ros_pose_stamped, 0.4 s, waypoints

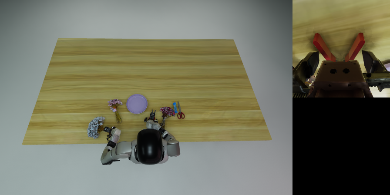R 263 -36 14, 48 -12 -87, 24 97 0, 79. L 152 318 21, 19 51 -84, -93 36 1, 59. Camera -35 16 1167, 40 0 -92, 0 -100 0
right_pose: {position: {x: 0.2630, y: -0.0358, z: 0.0136}, orientation: {x: 0.117, y: 0.960, z: -0.030, w: 0.253}}
right_gripper: {position: 0.0791}
left_pose: {position: {x: 0.1523, y: 0.3182, z: 0.0208}, orientation: {x: -0.542, y: 0.791, z: 0.165, w: 0.231}}
left_gripper: {position: 0.0587}

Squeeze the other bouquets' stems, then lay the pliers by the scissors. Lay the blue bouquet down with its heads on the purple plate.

right_pose: {position: {x: 0.2613, y: -0.0369, z: 0.0098}, orientation: {x: 0.116, y: 0.961, z: -0.032, w: 0.250}}
right_gripper: {position: 0.0514}
left_pose: {position: {x: 0.1513, y: 0.3162, z: 0.0153}, orientation: {x: -0.544, y: 0.791, z: 0.162, w: 0.229}}
left_gripper: {position: 0.0000}
